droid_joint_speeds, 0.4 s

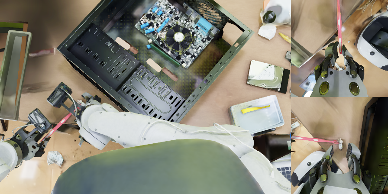R joints -44 -97 6 -57 -48 26 43, 379 167 31, 40 32 -86, 70 -72 6, 41. L joints 97 -45 -72 -92 71 -34 -27, 294 301 18, 30 -37 -88, -80 -60 -2, 9. Camera 184 -6 1103, 18 -2 -98, -13 -99 0

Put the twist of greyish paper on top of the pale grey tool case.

[-0.02, -0.04, 0.00, 0.10, 0.00, -0.04, -0.07, 0.65, 0.00, 0.00, 0.00, 0.00, 0.00, 0.00, 0.00, 1.00]
